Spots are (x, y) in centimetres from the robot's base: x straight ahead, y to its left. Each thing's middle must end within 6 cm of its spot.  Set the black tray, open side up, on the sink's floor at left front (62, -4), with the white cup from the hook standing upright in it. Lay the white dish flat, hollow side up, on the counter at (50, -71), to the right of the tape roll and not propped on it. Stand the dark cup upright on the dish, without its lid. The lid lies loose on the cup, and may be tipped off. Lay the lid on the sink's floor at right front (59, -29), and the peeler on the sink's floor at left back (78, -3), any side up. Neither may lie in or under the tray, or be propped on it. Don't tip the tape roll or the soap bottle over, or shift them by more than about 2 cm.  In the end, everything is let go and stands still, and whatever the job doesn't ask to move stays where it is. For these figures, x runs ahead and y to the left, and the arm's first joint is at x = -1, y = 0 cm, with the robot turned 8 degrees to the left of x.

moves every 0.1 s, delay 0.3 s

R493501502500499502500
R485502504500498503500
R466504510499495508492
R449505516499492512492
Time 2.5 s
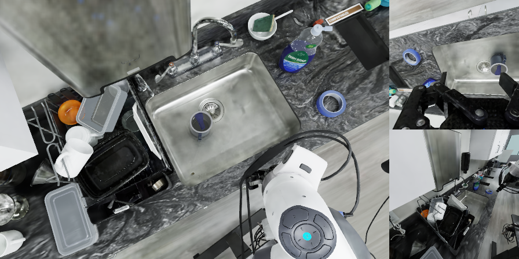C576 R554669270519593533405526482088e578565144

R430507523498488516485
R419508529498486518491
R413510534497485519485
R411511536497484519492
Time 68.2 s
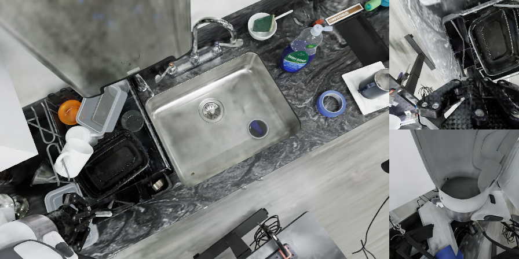C576 R440665240517597516487487598007e532579172

R548479540496495503492
R563498550495494504492
R574510553494493505492
R577515553495492507492
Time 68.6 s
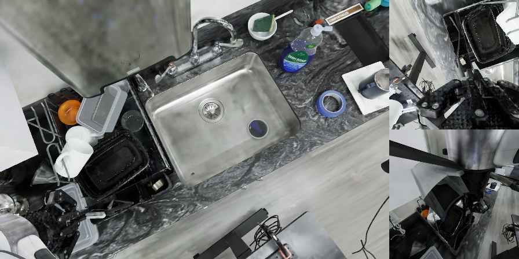C576 R445643243514598514485488598007e539575172

R577515550495492508492
R575515547495491508492
R570517546496491509492
R564520546498491509492
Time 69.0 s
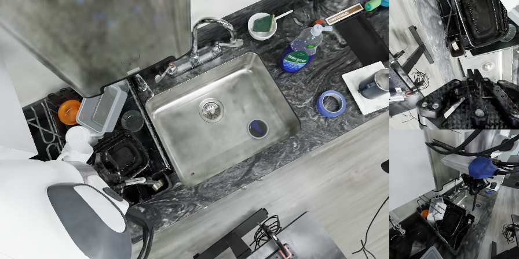C576 R466644260512599508478495597007e548572175

R553531546501492511492
R543539545503493512492
R529552543506494513492
R519562543508494514492
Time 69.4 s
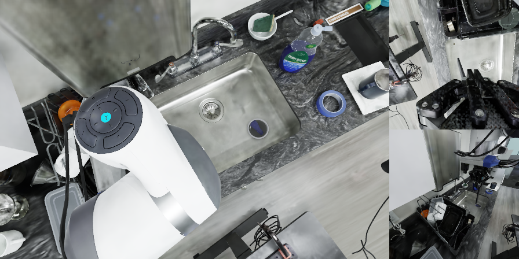C576 R488648275504600502469499595007e556570177

R506574543510495516492
R499582543512496516492
R496587544514497516492
R495589545515497516492
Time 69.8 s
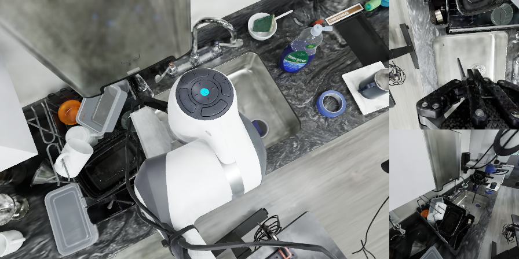C576 R497662288489599505462491592007e557570180

R495589545515497516492
R497588546515498515492e485540560
R499582546514498514492e495545564
R498576546513499513492
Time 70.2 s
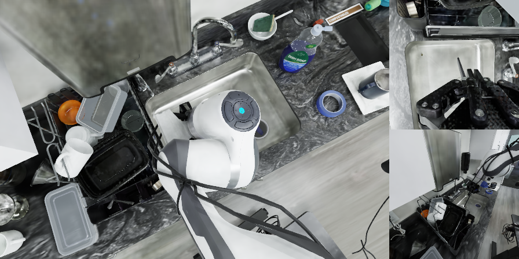C576 R494687299468594515461473588007e551576189

R497565545512499512492
R496559544511499511492
R496550538509500509492
R498544534508501507492
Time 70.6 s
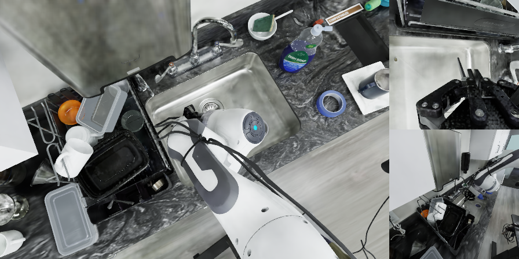C576 R493711308452584524464456582007e548587205

R499534528506502504492
R500526522505502502492
R501517516503502500492
R502511511502502499492
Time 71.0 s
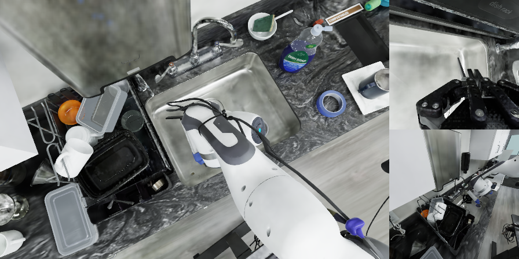C576 R491725317442576529468446578007e551599218

R504507507501502498492
R505506505501503498492
R507507504500503498492
R507507503500503498492
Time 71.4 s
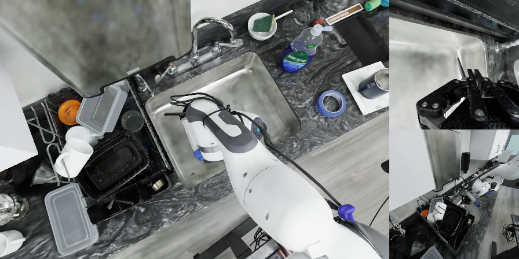C576 R490729320439573530469443576007e552604222

R507507503500502498492
R505505502
R503503502
hold
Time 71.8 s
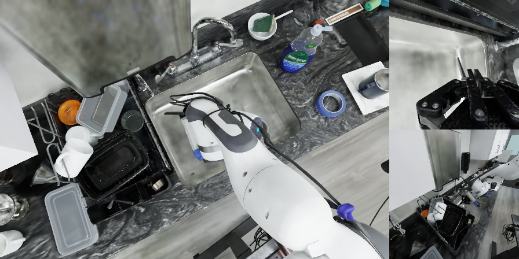C576 R490729321440574531469443576007e552604222

hold
hold
hold
hold
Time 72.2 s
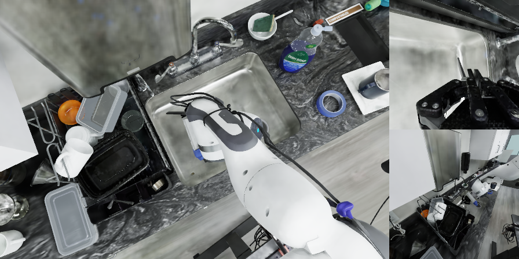C576 R491730321441574532470443576007e552605223

hold
R499506498
R497511497
R493525494
R490536493
R489545493
R489550495
R502542507
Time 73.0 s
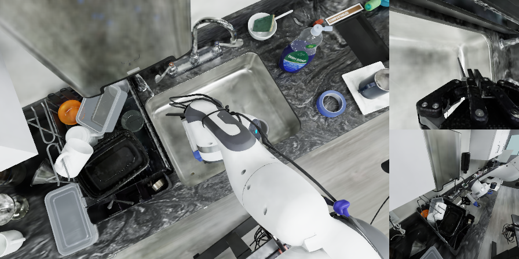C576 R490734320441575531468443576007e551607223

R514533519
R523525528
R528528529
R528533527
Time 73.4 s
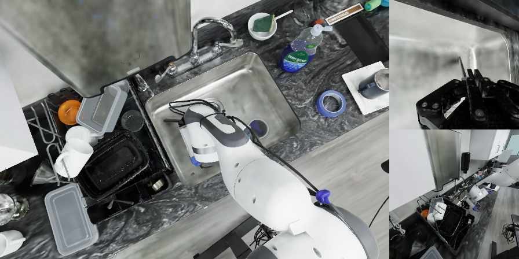C576 R489746318441575531468444576008e550615227

R526537527
R521540526
R516541526
R510541525
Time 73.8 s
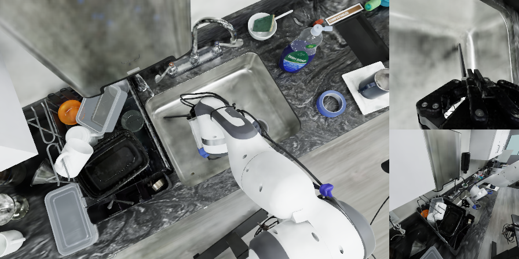C576 R497751327442574534470442575008e553622231

R507541524
R503539520
R501535517
R498529511
